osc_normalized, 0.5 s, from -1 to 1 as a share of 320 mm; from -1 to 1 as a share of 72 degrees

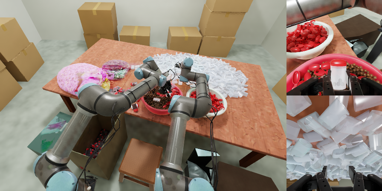R 1068 -389 106, 73 -6 -68, 8 100 0, 54. L 650 -230 151, -41 -58 -71, -82 58 0, 35. Camera -129 -55 952, 69 3 -73, 4 -100 0

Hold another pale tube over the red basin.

[-0.032, -0.005, 0.020, -0.012, 0.021, 0.041, -0.25, -0.001, -0.001, -0.001, 0.000, 0.000, 0.000, 0.64]
